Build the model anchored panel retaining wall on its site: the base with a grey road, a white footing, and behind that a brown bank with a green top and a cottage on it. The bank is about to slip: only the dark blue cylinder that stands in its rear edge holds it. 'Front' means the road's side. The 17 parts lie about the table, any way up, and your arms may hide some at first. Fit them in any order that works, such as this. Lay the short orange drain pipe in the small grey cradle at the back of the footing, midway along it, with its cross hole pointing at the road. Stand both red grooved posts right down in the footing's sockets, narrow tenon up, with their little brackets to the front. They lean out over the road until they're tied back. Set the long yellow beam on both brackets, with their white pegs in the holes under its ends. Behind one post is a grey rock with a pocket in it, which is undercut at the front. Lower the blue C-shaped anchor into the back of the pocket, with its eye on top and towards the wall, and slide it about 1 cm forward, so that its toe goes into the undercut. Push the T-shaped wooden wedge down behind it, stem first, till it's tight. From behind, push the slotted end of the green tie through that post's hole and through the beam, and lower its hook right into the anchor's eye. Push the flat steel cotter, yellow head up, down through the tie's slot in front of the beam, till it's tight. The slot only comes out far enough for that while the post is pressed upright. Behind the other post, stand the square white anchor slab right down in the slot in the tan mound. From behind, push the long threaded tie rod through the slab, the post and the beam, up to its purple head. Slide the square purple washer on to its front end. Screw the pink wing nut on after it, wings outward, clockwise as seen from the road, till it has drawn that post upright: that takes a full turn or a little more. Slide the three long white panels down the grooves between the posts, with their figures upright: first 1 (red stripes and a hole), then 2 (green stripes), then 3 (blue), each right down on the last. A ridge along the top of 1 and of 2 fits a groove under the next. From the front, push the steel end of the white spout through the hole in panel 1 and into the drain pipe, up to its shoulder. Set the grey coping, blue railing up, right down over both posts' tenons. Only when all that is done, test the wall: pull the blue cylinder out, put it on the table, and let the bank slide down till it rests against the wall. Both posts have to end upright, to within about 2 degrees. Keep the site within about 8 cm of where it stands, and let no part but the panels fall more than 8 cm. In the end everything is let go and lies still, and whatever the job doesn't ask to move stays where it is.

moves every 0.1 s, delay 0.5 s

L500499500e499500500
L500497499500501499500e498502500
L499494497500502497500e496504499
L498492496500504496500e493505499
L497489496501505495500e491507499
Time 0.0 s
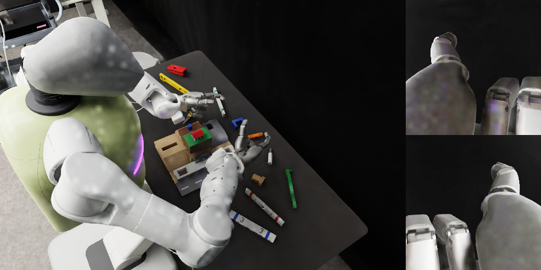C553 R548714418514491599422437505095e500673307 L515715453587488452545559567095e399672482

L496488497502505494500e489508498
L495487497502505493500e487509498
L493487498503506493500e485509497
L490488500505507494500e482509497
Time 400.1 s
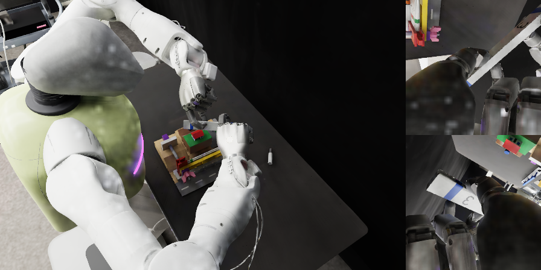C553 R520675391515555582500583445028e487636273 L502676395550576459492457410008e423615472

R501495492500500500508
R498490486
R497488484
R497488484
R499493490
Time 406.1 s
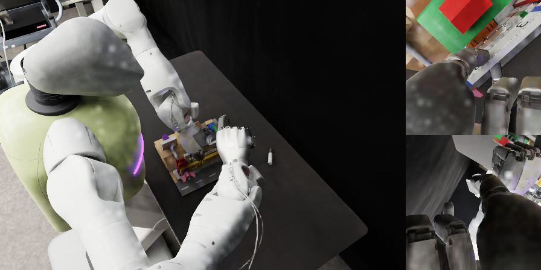C553 R520670383515555582500583444041e479640266 L499724403536585538552516416008e439625460

L500503500
L500504500
L500504500
L500504500
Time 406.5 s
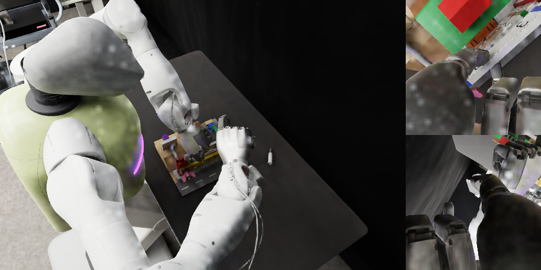C553 R520670383515555582500583444041e479640266 L499725403536585539552516416008e440625459

L500504500
L500504500
L500504500
L500503500
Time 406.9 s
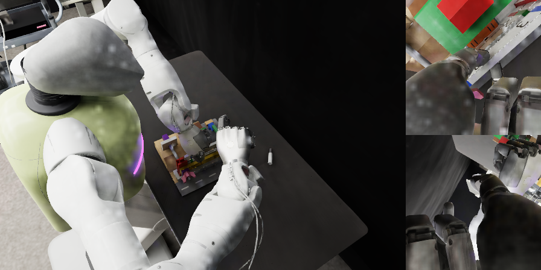C553 R520670383515555582500583444041e479640266 L499726403536585539552516416008e440626459

hold
hold
hold
hold
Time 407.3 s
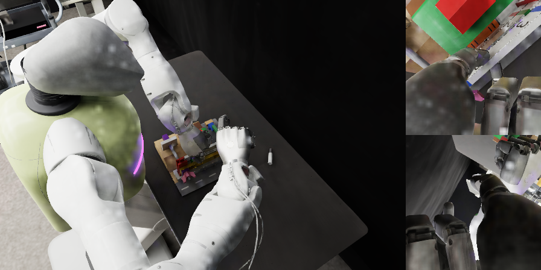C553 R520670383515555582500583444041e479640266 L499727403536585539552516416008e440627459

L500501500500501501514
L500501500500501501508
L499500500500500500505
hold
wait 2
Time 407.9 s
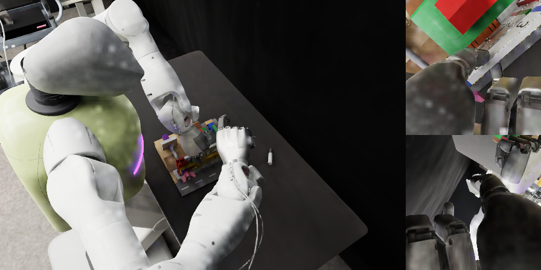C553 R520670383515555582500583444041e479640266 L499728403536585539552516416008e441627459

L501498500500500500510
L501497501500500500510
L500489499500500500505
L500482497
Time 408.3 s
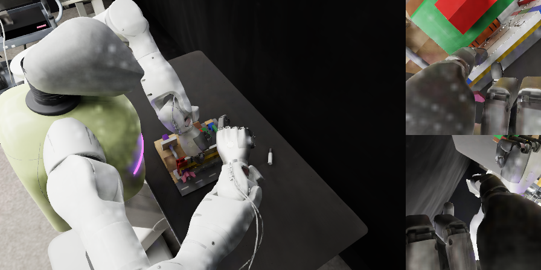C553 R520670383515555582500583444041e479640266 L499728403536585538552516416013e441627459

L500480496
L499480496
L500488498
L500497500
hold
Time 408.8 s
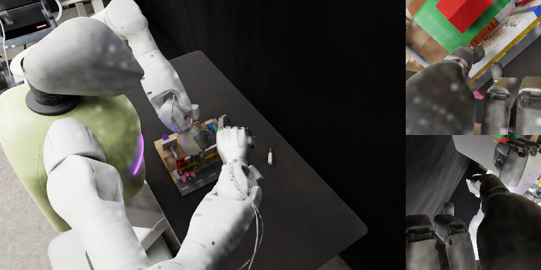C553 R520670383515555582500583444041e479640266 L499725403536585538552516416020e440625459

hold
R504500501500501500500e502499501
R513502503499504502500e506497505
R526504505499508506500e512495509
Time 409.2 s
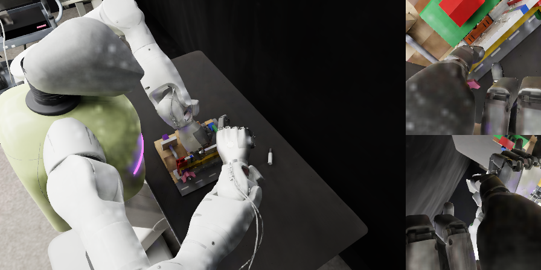C553 R520670383515555582500583444041e480640267 L499719401536585538552516416020e438622459

R537507509499511508500e517494515
R545510513499514510500e522496520
R551513518499516512500e526499526
R553518523500517514500e528505531
R553524527502519517500e529513535
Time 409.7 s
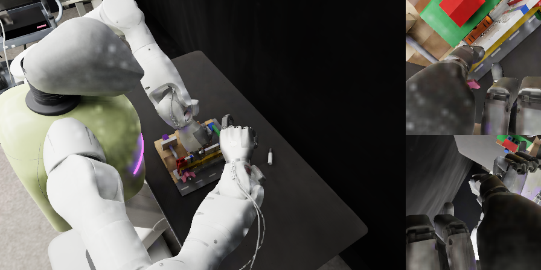C553 R524671384518556581495583444041e482640268 L499719401536585538552516416020e438622459

R550531529503521520500e527521538
R545540529504522522500e523529539
R538551527505522524500e518537540
R529562523505522527500e511542538
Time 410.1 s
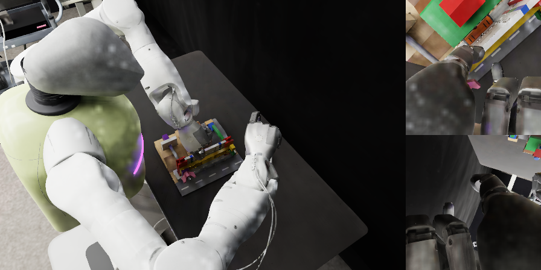C553 R545675390526560576470580448041e491639277 L499719401536585538552516416020e438622459

R519570517504523529500e504545535
R508575510503522529500e498545531
R499577504503520528500e492543527
R491573500502518526500e489538522
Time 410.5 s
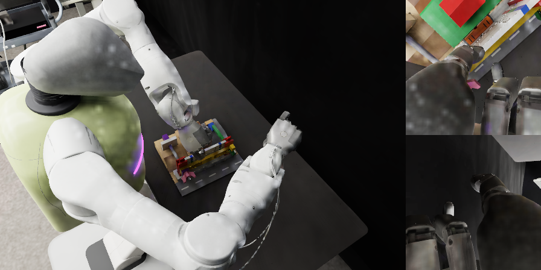C553 R566689402531565570433567468041e501649293 L499719402536585538552516416020e438622459

R486563497500515523500e488531517
R486548496500511517500e490523512
R491529498500506510500e494513507
R496511499500502504500e497505503
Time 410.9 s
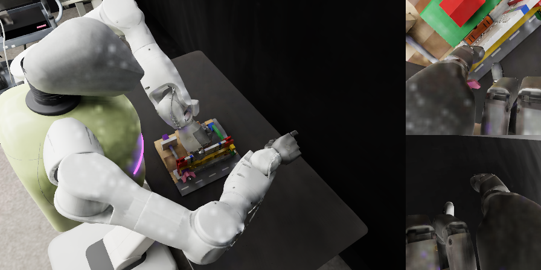C553 R574719407524572565405533499041e502667307 L499719402536585538552516416020e438622459

R499502500
hold
hold
hold
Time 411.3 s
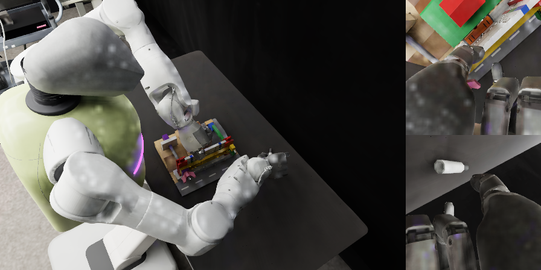C553 R570742406515578561402504519041e498679313 L499719402536585538552516416020e438622459

hold
R500506501500500500491
R500512503499500499491
R500511503
R500509503
R500510502
R499509503500499500491
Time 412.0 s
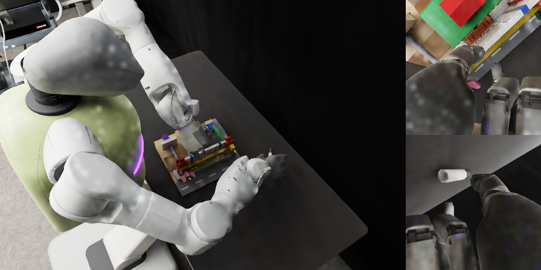C553 R569744406514578561402502520040e498680314 L499719402536585538552516416020e438622459

R500507502500499500491
R500505502500500500494
R499505501
R500503501
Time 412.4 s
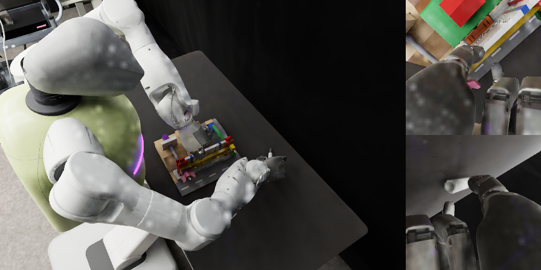C553 R569749406514578561402503520034e497682317 L499719402536585538552516416020e438622459

hold
R500500501500500500478
R500500500500500500478
R500500500501500500489
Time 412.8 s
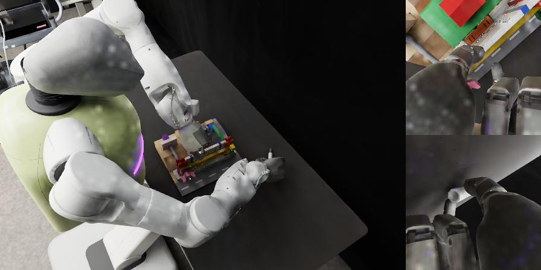C553 R569752407514578561402503519024e496683319 L499719402536585538552516416020e438622459

R500500500500500500489
R500499500500500500489
R500498500
R500497500
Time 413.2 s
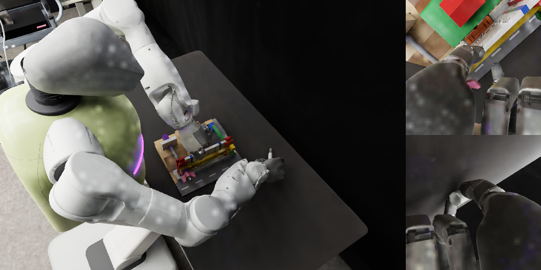C553 R569752407514578561402503519013e496683320 L499719402536585538552516416020e438622459

R501493500
R501490500
R505478488
R510468477
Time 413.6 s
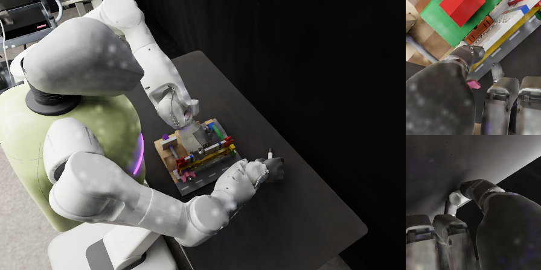C553 R569752407514578561402502519013e496683320 L499719402536585538552516416020e438622459

R515464472
R513465474
R508480484
R502495495
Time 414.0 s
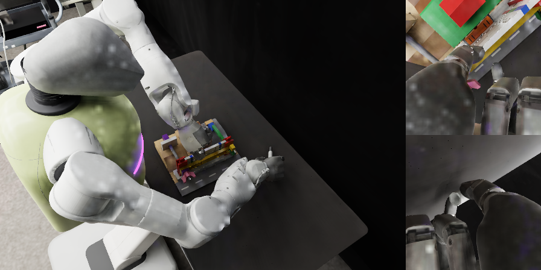C553 R569748407513578561402502519013e497681317 L499719402536585538552516416020e438622459

hold
hold
hold
hold
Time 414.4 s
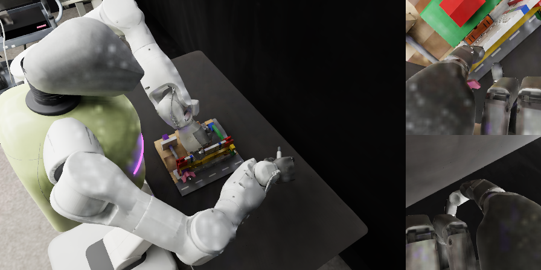C553 R574735397514578561402503519013e499675306 L499719402536585538552516416020e438622459

R494503499500497500490e498501496
R475512495501491500490e492505485
R452521490502483500490e484509472
R431525485503477500490e478508463
R417521481504473500490e475504458
R412515478504472501490e474498459
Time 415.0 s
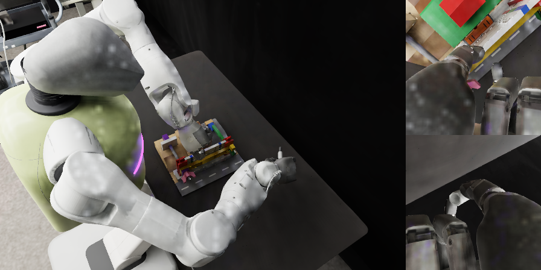C553 R574735397513578561402502518013e498675304 L499719402536585538552516416020e438622459

R416507478503474502490e477493464
R430501481503479502490e482491473
R457499487502487501490e489493484
R484500494500495500490e496497494
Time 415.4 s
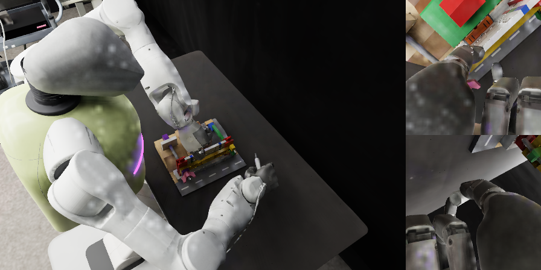C553 R550743393495575566401503490013e491677293 L499719402536585538552516416020e438622459

R497500499
hold
hold
hold
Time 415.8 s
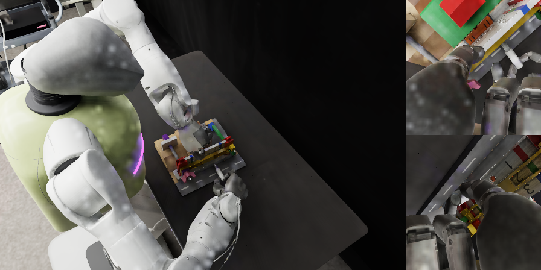C553 R518745385471572564410502457013e483675280 L499719402536585538552516416020e438622459

R500500501
R499500503501500500490
R498500504
R498500504501499500490
R498500503
R498500503502499500490
R498500504
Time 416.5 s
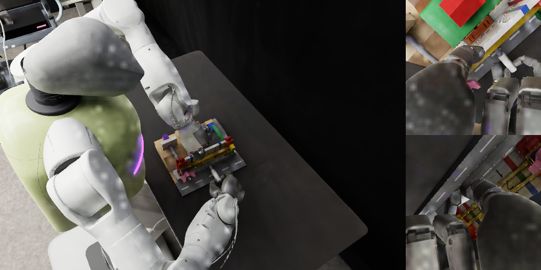C553 R515745384470572563411502455013e482675278 L499719402536585538552516416020e438622459

R498500504
R499500504
R499500504501499499490
R498500504
